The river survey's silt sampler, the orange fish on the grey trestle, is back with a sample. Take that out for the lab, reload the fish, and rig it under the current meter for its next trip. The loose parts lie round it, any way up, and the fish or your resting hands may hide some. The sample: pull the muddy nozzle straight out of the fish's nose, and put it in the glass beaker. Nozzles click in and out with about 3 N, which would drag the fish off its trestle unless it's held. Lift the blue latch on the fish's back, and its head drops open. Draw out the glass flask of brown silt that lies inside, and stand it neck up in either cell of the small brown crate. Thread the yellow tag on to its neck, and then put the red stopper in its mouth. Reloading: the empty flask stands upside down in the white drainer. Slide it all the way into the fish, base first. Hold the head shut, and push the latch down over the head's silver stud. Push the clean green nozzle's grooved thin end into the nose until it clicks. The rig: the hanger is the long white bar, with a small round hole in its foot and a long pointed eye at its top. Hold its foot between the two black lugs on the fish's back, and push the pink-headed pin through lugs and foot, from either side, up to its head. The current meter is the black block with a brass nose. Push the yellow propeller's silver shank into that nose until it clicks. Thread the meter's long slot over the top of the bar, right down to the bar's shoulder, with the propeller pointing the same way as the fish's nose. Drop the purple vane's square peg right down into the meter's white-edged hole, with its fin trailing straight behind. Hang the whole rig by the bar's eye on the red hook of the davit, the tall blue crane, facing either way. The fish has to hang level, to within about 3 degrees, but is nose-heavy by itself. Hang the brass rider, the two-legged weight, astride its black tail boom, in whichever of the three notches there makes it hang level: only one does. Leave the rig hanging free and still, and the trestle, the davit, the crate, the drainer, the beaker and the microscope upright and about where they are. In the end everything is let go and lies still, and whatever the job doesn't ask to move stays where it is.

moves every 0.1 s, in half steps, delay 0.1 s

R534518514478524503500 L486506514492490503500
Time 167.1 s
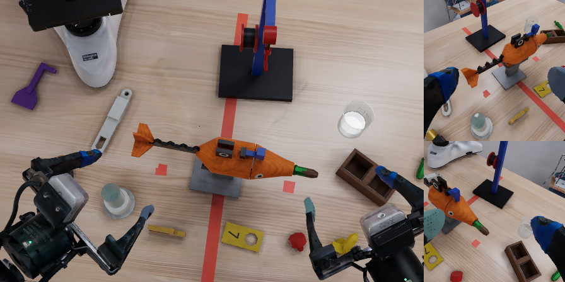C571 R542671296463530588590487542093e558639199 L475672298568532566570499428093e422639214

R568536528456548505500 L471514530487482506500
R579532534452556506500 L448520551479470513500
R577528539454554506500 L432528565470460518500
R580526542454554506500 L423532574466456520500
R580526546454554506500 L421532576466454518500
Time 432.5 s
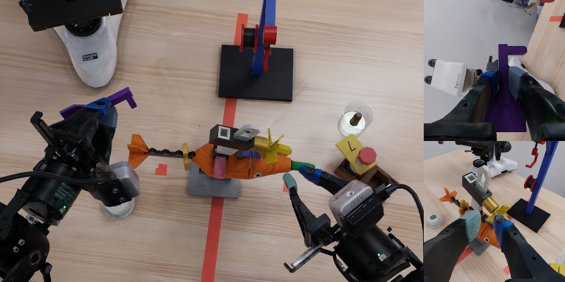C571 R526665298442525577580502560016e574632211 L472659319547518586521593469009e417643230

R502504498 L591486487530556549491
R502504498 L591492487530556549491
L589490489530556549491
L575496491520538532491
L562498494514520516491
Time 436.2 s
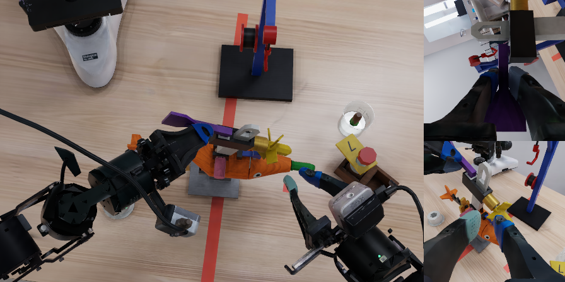C571 R526666298442526577580502560016e575631211 L502666312577527557465593504009e417645250

hold
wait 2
L498502500
L498502500502500500514
L500502500502500500514
L500502498500500502510
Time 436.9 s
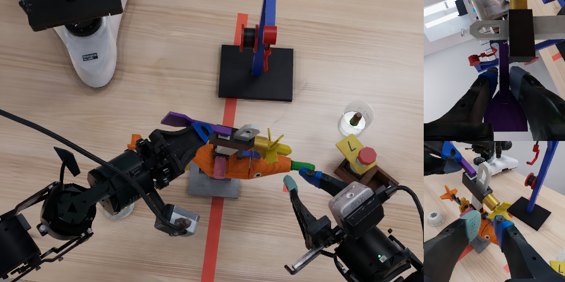C571 R526666298442526577580502560016e575631211 L501667313577526558465594504016e417645250

hold
hold
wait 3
R488510500
R475522497502502502500
R457538495505506505493 L491494493
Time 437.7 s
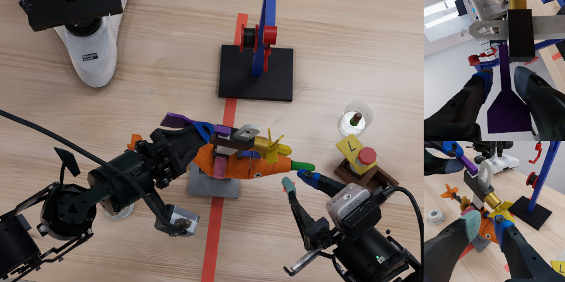C571 R524668297441527576579501561016e572634211 L501667313577526558465593504022e416643249

R447548495507508507493 L482488486500500498500
R439554494505508509494 L466486472
R435558494505510507500 L453482466
R435556496505508507491 L450520474493490491505
R435552498505508509493 L454554486486480484505
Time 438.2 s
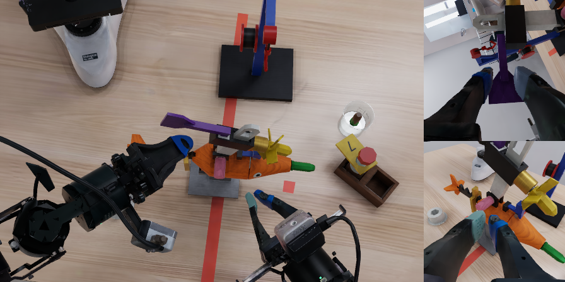C571 R510683294445522581583500556000e561645211 L492665307577524559467594504024e411639245

R451538514505506505500 L453596498477470479510
R461526525 L456612505476466473508
R477510529 L459614507477466475510
R483504524 L461606509477468479507
R490500513 L470580506484478484507
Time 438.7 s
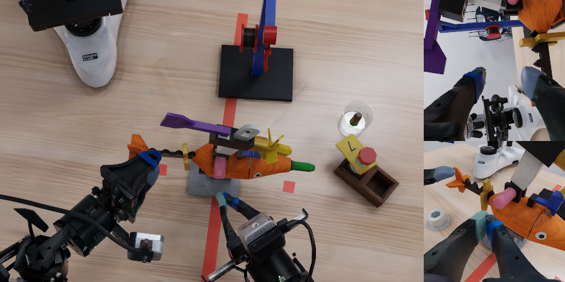C571 R503690298447520583584501553000e552652214 L482689309563522575491597480040e416644239

R493498505 L478558503488484487500
R494498501 L489526505495490493500
R494496501 L498508502
R494496501
R494496501 L502496504
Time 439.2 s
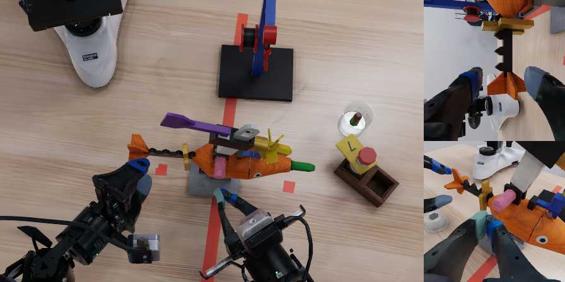C571 R503690298447519583584501554000e552652215 L479697309559523578496596474043e420648238

R498498502 L502498504
hold
hold
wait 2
R500498504 L511506511
R501498506 L521510520
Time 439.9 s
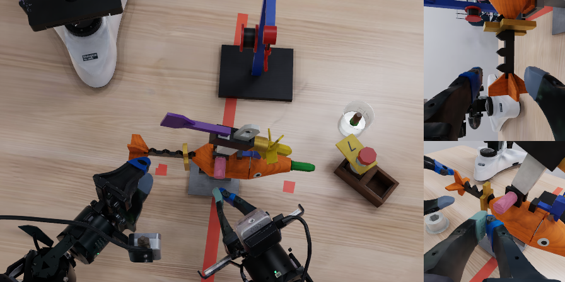C571 R502690299447518583584501554000e552653215 L479697310558522578498597474043e421649238

R501498506 L523510519
R501498506 L516512516
R502500504 L511510509
R502500504 L509506507
R502500504 L509508507
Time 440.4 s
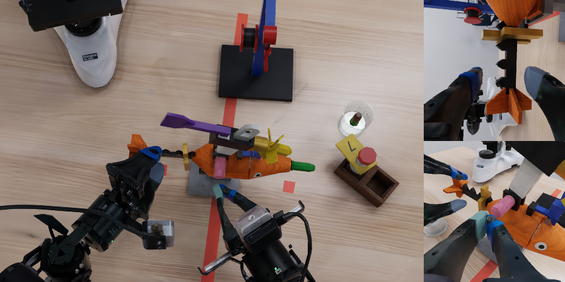C571 R503689300447518583584501554000e552653216 L483698314558522578499597474043e425652241

R503500506 L511506511e516510498
R501500506 L509506511e518510498
R501500506 L505506511
L503508506
L502502504500502500460
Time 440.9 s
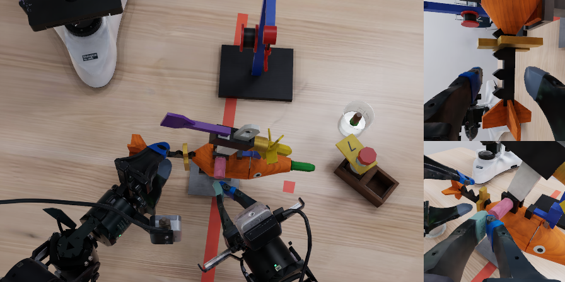C571 R502689301447518583584500554000e551653216 L486700316559522578499597474043e428654241

L500502500500502502460
L498502500500500502471
L498502500500500500477
L498502500500500500477
L498502500500500502477
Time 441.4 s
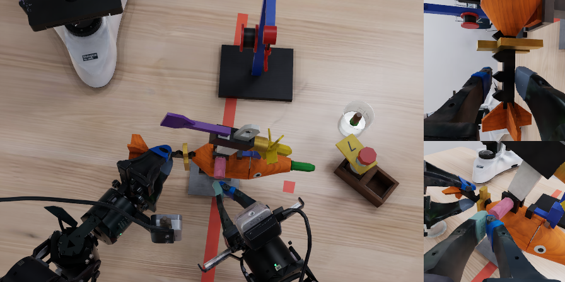C571 R502689301447518583584501554000e551653216 L486700316560522577499597474023e428654241

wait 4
R500500502
R501500506
R501500508
R501500510
R503498512
R504498514
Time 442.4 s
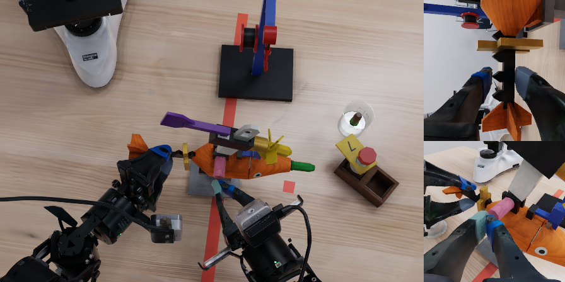C571 R502690302446519582584502555000e551653217 L486700316559522577498597474023e428654241

R503498510
R505496507
R505496507
R505498505
R505498505
R505496505
R505496505
R505498505
R504500503
R504498503
R504498503
R504498501
R502498502
R502500502
hold
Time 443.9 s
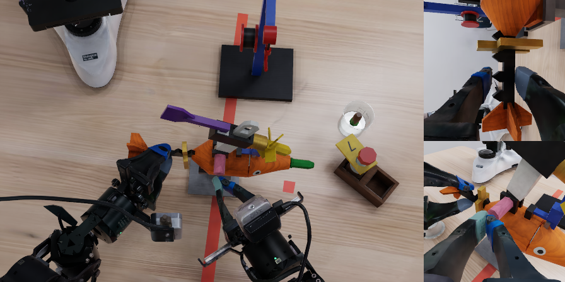C571 R502690303446519582584501554000e551654218 L486700316559522578498597474023e428654241

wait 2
R501500506
R501500510
R501498510
R499498504
hold
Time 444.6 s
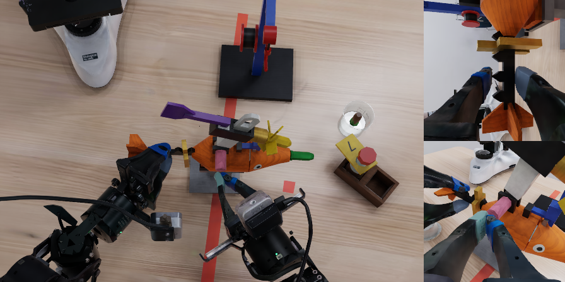C571 R503689304447519583585501553000e551654218 L486699317559521578499597475023e428654241

R496500499
R496500499
R496500499
R496500497
R496500499
R496500499
R496500499
R496500499
R496500499
R498500498
R497500488
R496498480
R505488475497506504514
R509474473495512509510
R516452482490524515528 L500500500500500500523
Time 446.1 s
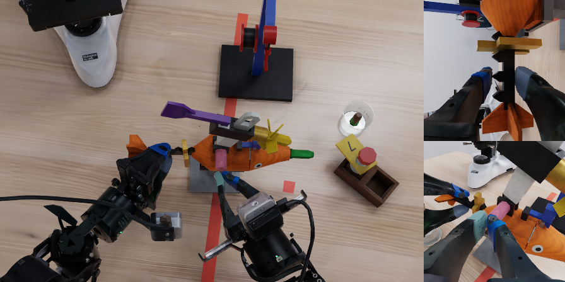C571 R504685303452516586587504548010e550653215 L486699317559521578499597475023e428654241

R519436488487532524522 L500500500498500500523
R520428500487536526518 L500500500500498500518
R519436504487534526508 L495498507
R520440512491532523500 L495498505
R518450516491528521500 L497498504
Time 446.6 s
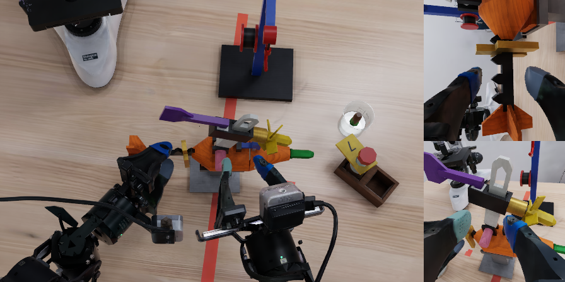C571 R512669305477518596595525518037e546651208 L486700316560522577498597474045e428654241

R512462513492520517500 L489494493
R507470511496514513500 L480492482
R500484504499506506500 L468488466e477482463
R498494498 L460482457500498498500e472474455
R496502497 L448464458481502480500
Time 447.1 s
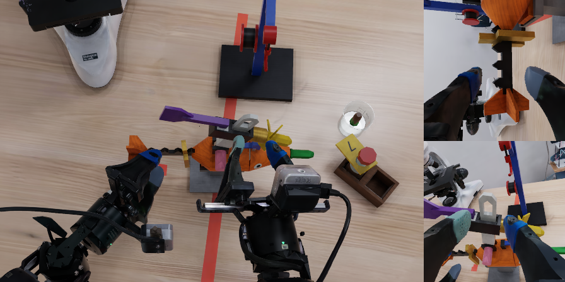C571 R514663308487520597594534506037e541652207 L481698310559522578498597474045e422649237

R496502497 L439446467465506464500
R495502495 L431426480460508457500
R496502497 L433420480456508451500
R496502497 L439416496451510448500
R496502497 L447416509449510446500
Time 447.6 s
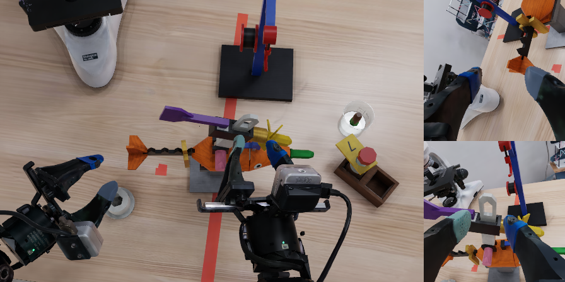C571 R514663308487520597594534506037e541652207 L464681304572523565534571438045e408631236

L450418520451508450500
L452428522454508453500
L462446519465506464500e490466519
L472462516475504475500
L487482508486502488500
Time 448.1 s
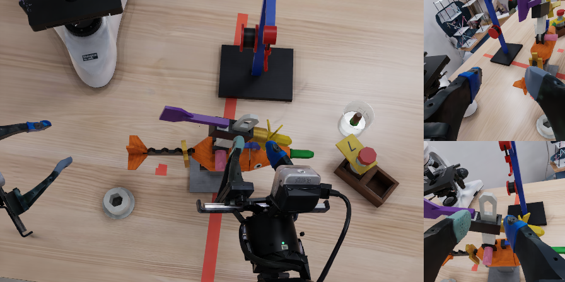C571 R514663308487520597594534506037e541652207 L454664309583513554550526417045e402618243

L494494503
hold
hold
hold
hold
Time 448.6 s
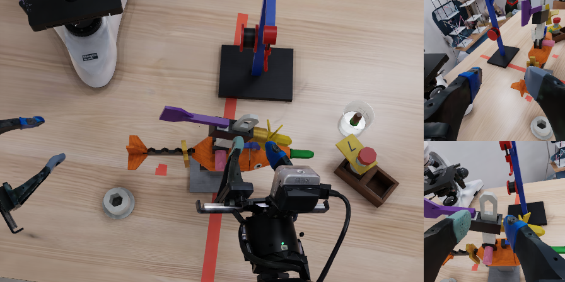C571 R514663308487520597594534506037e540653208 L453663309583514553549525417045e402617243

R498502514
R495506527498498500500
R496504531
R498502529498500502500
R498502518
R500502516
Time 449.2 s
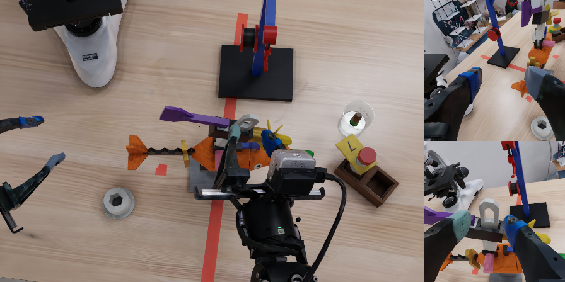C571 R513664313486521597594534506037e540655212 L453663309583514553549525417045e402617243

R500504516e508506519
R498504518e509506521
R498502518
R500504516
R501504510
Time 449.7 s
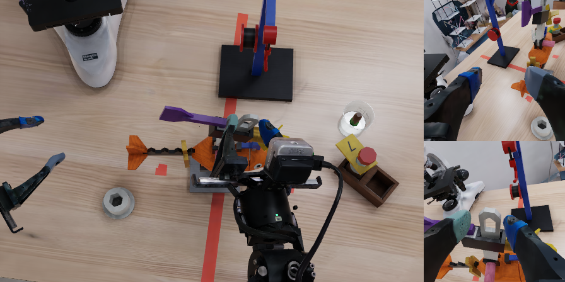C571 R512664316486521597593535506037e540656215 L453663309583514553549525417045e402617243

R500502504
hold
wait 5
R500502504
R499504506
R500502504500498500462
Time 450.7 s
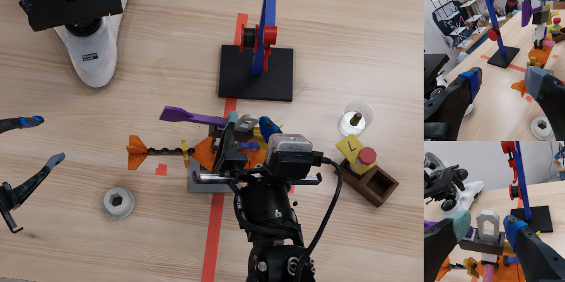C571 R512665317486522597594534506037e540656217 L453663309583514553549525417045e402617243

R500498502502498500462
R500498500502500500477
R498498500500500500478
R500498500500500500478
R500498502502500500478
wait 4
R496498500499500494490 L502500500501500496500
R490494499501500490490 L502500502501502492500
R482490500502500482490 L504498503502504488500
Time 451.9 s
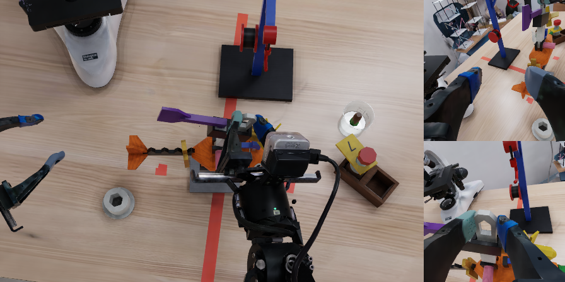C571 R511665317486522597595531507022e540657218 L453662310584511553549524416045e402619243

R478490501501500476490 L504498503504506483500
R478488503499502476490 L505496505504506481500
R480484502501502476490 L503496508504506481500
R487476506501502480490 L503496508504508481500
R493470509502502484490 L505498507504506481500
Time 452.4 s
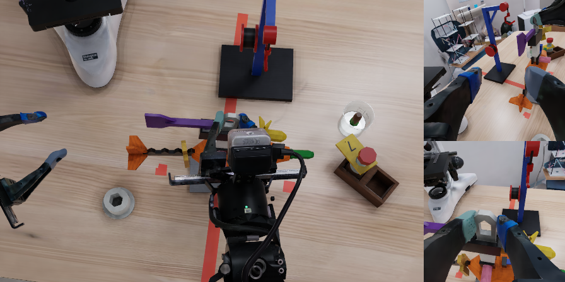C571 R506664317490527596599508508022e538658221 L454661310588496547547519414045e405627243

R499472508505504491490 L503500506503502490500
R503470510508502497490e488502503 L502502502499502494500e498496516
R503468512508500501490e488502503 L502500500e496492519
R510466515508504503490 L502500502502504498500
R510466515508504501490 L502498504
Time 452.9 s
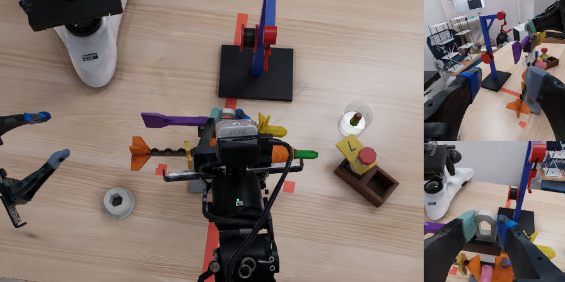C571 R506663318492530595600504507022e537658223 L455661310589491545546516413045e406630245

R508464515510502501490
R508462515510502501490 L504502498
R507468511510502501490
R503472508510502503490 Le497494508
R503474506510502503490 Le497494508
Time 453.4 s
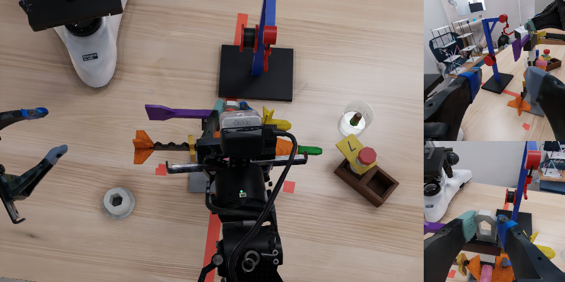C571 R507661320492530595600503507022e537659225 L455661311589489545546516413045e406631246

R503474506508502501490
R503476506508502501490 L498498502
R503476506510502501490
R503480506508502501490
R502488504
